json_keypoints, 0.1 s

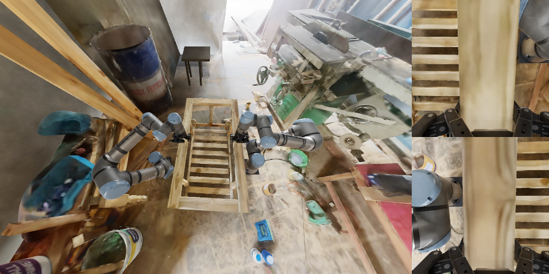R 109 -259 531, -5 -2 -100, 2 100 -2, 70. L 112 186 527, 2 -2 -100, 2 100 -2, 73. Camera -329 -19 1390, 49 2 -87, 3 -100 -1
{"right": {"points": [115.3, -255.7, 650.6, 108.1, -303.6, 531.9, 109.5, -213.4, 529.8]}, "left": {"points": [109.7, 188.2, 646.8, 112.9, 232.1, 525.9, 111.3, 139.5, 527.7]}}

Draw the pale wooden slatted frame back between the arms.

{"right": {"points": [99.0, -251.6, 647.3, 91.9, -290.7, 528.2, 92.9, -217.1, 526.8]}, "left": {"points": [92.1, 190.4, 646.7, 96.4, 225.0, 525.6, 95.0, 148.2, 528.0]}}
